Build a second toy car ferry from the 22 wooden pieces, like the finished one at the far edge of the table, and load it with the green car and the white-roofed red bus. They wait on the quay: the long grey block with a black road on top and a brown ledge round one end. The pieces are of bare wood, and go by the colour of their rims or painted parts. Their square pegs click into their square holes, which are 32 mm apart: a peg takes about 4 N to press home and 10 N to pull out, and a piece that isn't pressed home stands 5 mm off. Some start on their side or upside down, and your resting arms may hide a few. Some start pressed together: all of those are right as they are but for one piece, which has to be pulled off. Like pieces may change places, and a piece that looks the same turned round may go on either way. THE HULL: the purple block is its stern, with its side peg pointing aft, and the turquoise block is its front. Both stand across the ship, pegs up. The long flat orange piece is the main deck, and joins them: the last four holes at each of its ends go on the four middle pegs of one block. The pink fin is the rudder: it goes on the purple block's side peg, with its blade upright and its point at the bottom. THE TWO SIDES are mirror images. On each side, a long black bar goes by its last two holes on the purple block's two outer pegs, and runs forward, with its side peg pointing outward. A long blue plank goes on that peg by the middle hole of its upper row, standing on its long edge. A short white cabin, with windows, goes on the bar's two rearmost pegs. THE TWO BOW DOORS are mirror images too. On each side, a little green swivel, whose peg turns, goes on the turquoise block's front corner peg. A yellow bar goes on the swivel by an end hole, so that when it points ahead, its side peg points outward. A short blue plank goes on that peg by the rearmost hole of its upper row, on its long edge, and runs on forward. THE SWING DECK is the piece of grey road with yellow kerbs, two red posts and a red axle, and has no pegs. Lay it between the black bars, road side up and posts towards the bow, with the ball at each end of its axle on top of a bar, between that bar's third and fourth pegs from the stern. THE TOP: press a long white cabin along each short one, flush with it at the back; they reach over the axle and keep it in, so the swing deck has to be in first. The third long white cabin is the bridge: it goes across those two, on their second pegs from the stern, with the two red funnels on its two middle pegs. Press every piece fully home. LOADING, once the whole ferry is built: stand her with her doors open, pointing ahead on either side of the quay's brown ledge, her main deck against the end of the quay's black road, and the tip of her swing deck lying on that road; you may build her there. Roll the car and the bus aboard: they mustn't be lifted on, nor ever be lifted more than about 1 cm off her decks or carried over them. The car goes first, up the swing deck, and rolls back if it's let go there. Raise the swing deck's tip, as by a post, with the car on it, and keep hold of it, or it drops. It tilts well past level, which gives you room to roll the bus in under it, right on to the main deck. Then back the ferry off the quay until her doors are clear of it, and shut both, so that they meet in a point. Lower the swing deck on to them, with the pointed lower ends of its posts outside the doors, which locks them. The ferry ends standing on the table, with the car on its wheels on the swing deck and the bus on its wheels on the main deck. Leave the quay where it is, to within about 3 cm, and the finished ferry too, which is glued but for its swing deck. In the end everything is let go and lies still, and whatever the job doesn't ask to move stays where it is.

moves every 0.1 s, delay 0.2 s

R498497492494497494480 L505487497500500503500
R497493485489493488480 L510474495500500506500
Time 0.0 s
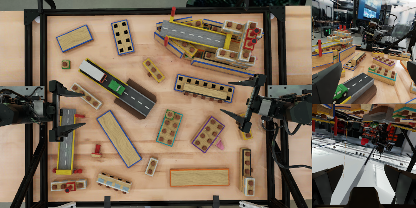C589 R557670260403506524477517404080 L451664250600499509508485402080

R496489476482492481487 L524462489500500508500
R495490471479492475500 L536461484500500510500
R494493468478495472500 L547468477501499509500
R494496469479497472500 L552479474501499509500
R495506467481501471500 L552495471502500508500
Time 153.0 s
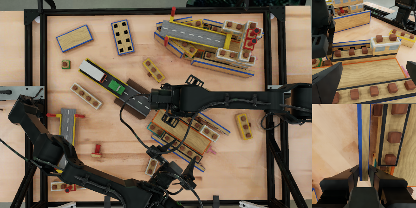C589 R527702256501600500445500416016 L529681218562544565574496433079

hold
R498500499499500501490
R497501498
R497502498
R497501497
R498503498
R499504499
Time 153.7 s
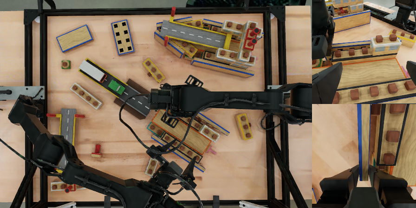C589 R526703255500600499445499416016 L529681218562544565574496433079

R501505500
R501506500
R500500500
R500500500
hold
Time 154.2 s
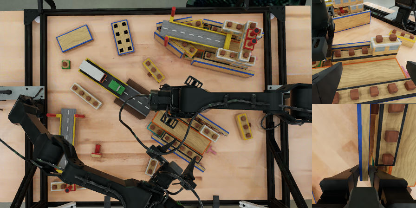C589 R525703255499600499445499416016 L529681218562544565574496433079

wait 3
R501501500
R501501500500500501514
R501501500500500500509
R501501501500500500508
R499498500
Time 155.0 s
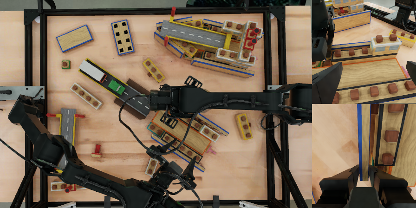C589 R526704255499600499445499416025 L529681218562544565574496433079

hold
hold
R501485498500500500540
R503471496500500500540
R513471483500500501540
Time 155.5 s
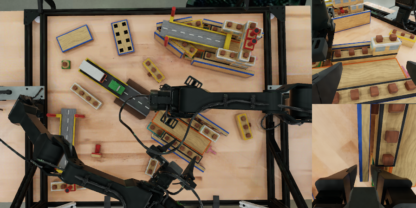C589 R525702255499600499445499416036 L529681218562544565574496433079

R524480471500500501520
R531488465499500500508
R534490466
R528494475
R521496482
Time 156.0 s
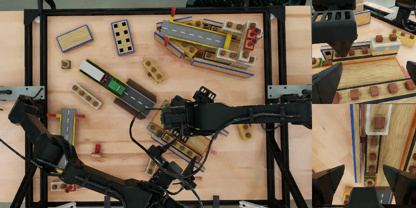C589 R537691242498600499445498416075 L529681218562544565574496433079

R511498492
R504499497
hold
hold
hold
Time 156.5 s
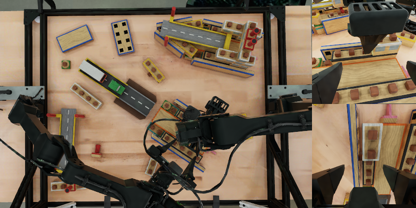C589 R543690238499600499445498416075 L529681218562544565574496433079

R499509500
R499518500
R499523501
R499522500500500499500
R499514499500500499485
R499505499500500499485
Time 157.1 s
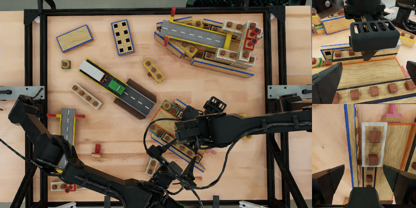C589 R542698238499600499445498416075 L529681218562544565574496433079

R498500498500500500460
R498500497500500500460
R499501498501500500460
R500501499500500499460
R500500500500500500460
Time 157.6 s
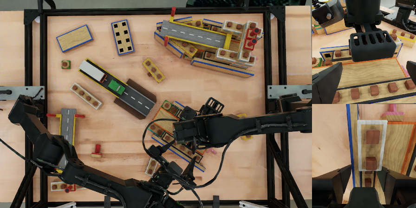C589 R542699237499600499445499416047 L529681218562544565574496433079

R499500500500500500460
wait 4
L491491492499503501500
L483482484499507501500
R500500500500500500520 L472473475499511502500
R500500500500500500520 L466469472499513503500
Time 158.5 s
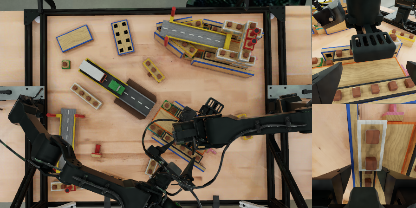C589 R542699237500600499445499416048 L526678215564545562571496430079

R501487500500500500518 L460469473498514503500
R501473501 L458471476498515503500
R487468494501498503514 L455475480499515503500
R473470486503496505514 L452476482499515503500
R461476476506494508509 L449479486500516503500
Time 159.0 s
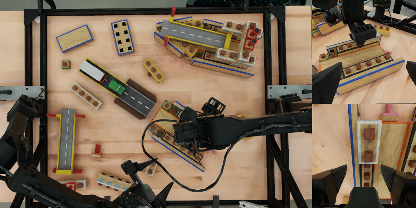C589 R540691236499600499446499416071 L507663202575550544552497415079

R456481470507494509500 L448481489500517503500
R455490464507493510500 L445487493500518503500
R457496461506494510500 L444490495499518503500
R461507459505494510500 L443495500500519503500
R464513456505494510500 L443498503500520502500
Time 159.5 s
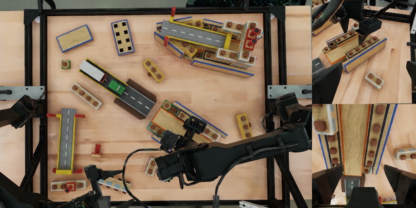C589 R519684220483598509456500410079 L480654197582554520525497403079

R469518456504494510500 L444506508500520502500
R472521456504495510500 L444510509500520502500
R480518465503497507500 L455512509500517502500
R486513473502498506500 L466512508500514501500
R494506487501499503500 L483506505500507501500
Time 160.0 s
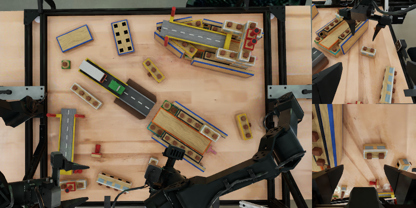C589 R505694198466593513465500406079 L453656199582557492492497400079

R498501496 L495502502
hold
hold
hold
hold
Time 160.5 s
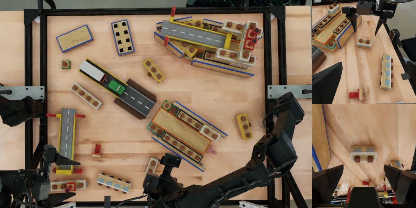C589 R504696195464592513466500406079 L449657201581558487486497401079

R497508502
R493517503
R491523503
R490525504
R492520503
R494516502
R497509502
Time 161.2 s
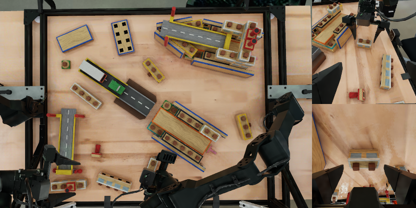C589 R500705196463592513466500406079 L449657201581558487486497401079

R499503500
R500500500500499499460
R501500499500499499460
R500501500500500500460
R500501500500500500460
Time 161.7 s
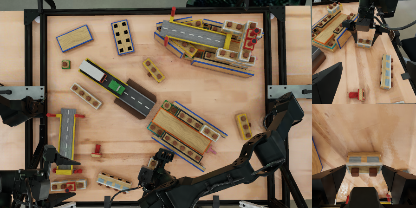C589 R499707196464592513467500406063 L449657201581558487486497401079

R501501500500500499460
R500500500500500500460
hold
hold
hold
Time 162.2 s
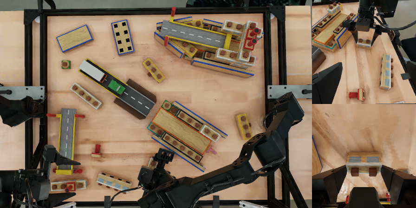C589 R499707196464592513466500406063 L449657201581558487486497401079

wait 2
R500488500 L512502494500499500500
R501474500 L525505489500497500500
R509468504501489497490 L539507486499496501500
R518467507501478495490 L547510486499496501500
R526473510501469494490 L551513490500496500500
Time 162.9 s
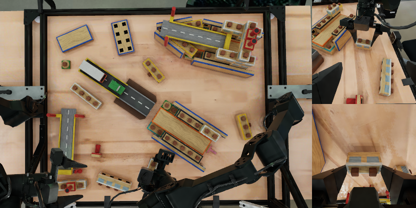C589 R500700197464593512469501405063 L458659198581558490490497401079

R530478510501466495490 L552515494500496500500
R533481511500464497490 L552516499500496500500
R534481511500464498490 L552516502500496499500
R536484510499465500490 L550518507500496499500
R537485509499464502490 L550519509500497499500
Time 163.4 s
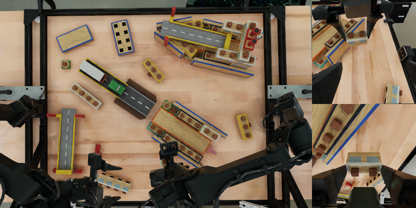C589 R515688203472596492528500404063 L483667196581559495497496400079

R539488509498464504490 L548520513500497499500
R540489507497465505490 L547520516500497498500
R534498506498470505490 L538517516500497498500
R527505505498476505490 L529514514
R515515502499487503490 L514507507
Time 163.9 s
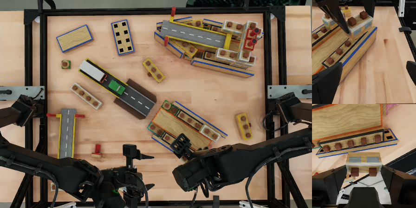C589 R533682208478593472577499437063 L506677203582557500503496400079

R506521500500496501490 L505503502
R500513500
R500505500
hold
hold
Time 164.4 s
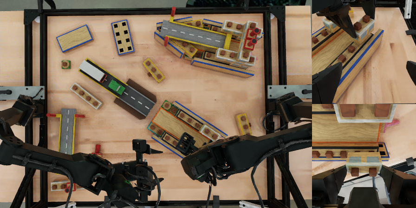C589 R537688208479593469583500445063 L510679205582557500503496400079

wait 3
R500502499499499501490
R500505498498499501490
R500506500
R501506501
R500504501
R501504501501501499490
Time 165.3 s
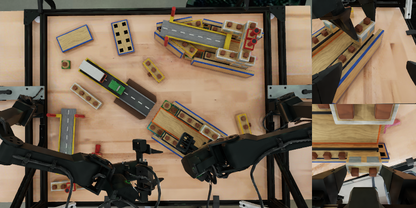C589 R537690208479592467584500446063 L510679205582557500503496400079

R502505502
R501505503
R502506502501500498490
R502507501
R501508501
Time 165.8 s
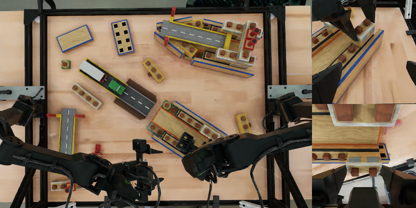C589 R537690208478592466584500446063 L510679205582557500503496400079

R502507501
R502507503
R504508503502501498490
R504509503502501497490
R504509503502501497490
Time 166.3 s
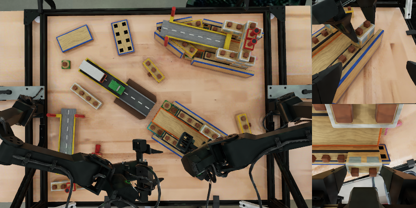C589 R537691208478592466584500446063 L510679205582557500503496400079

R504510503502500497490
R504510504503500497490
R500500500500500500490
R500500500500500500490
R501504502
R502504502
R501503500 L497492512500499500500
R501501499499500499490 L495484525500498500500
R501501500499500500518 L489478539500496501500
R502503500500500499518 L485476545501496501500
R504490505501500499516 L481476548501496501500
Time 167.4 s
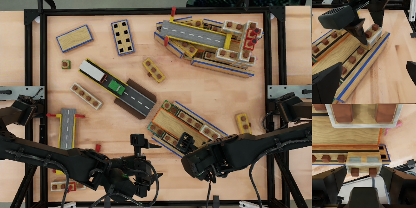C589 R537691208478592467584500445064 L508674213582558503506496400079

R506475510 L479477547500496500500
R493473521501511499481 L474480545500496501500
R478478530501522498481 L472481545500496501500
R467487540501533496487 L468483543500496500500
R462492544502537496500 L465484542500495500500
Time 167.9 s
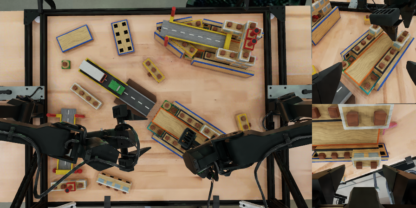C589 R535683215477593471575499434062 L496662237581558509514496401079

R463496549502539496500 L461488539501496500500
R465497551502539498500 L459490538501496501500
R468502554501539499500 L455494534500495500500
R470505556501539499500 L453496531500495500500
R475511557501538500500 L451500527501495500500
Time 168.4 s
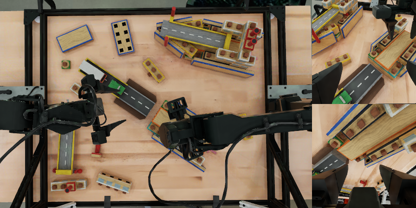C589 R517682239469595494519500402061 L476656256580558516522496403079

R477514559501537501500 L449503525501494500500
R482518559501536502500 L456506517500495500500
R485520558501536503500 L465506512500496500500
R489520557502535503500 L482505505
R492520556502533503500 L494502502
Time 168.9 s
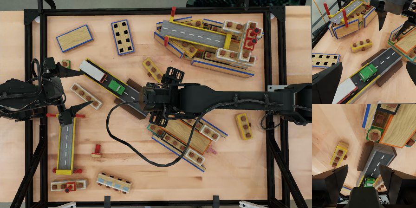C589 R505690267471594516456502410061 L453657266578558523531496405079

R495516544501526503500
R498512533501519503500
R499505515501509502500
R500502505
hold
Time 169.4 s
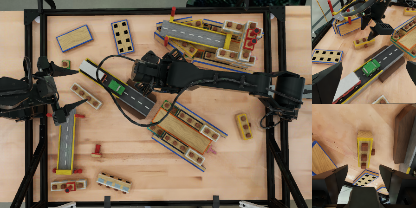C589 R503697287477592530424502435061 L452657267578558524532497405079

hold
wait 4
R496508503499500500500
R491515506499500501500
R490519507
R492522508
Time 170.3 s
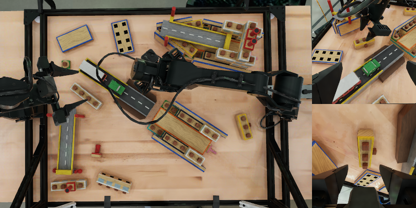C589 R501700287476593529424501435061 L452657267578558524531497405079

R494519506
R495515505
R498508502
R500502501
R500500500500500500460
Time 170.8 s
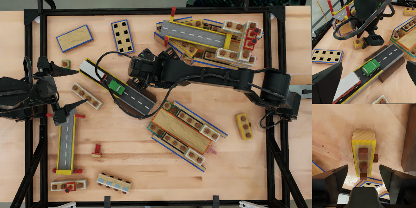C589 R499708290476592529424501435061 L452657267578558524531497405079

R500500501500500500460
R499499500500500500460
R499500500500500500470
R499499500500500501470
R500500501500500500470
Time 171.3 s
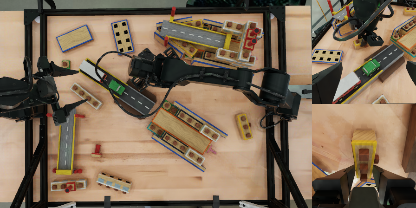C589 R499708290476592529424500435031 L452657267578558524531497405079

hold
hold
hold
hold
R501487500499501500490
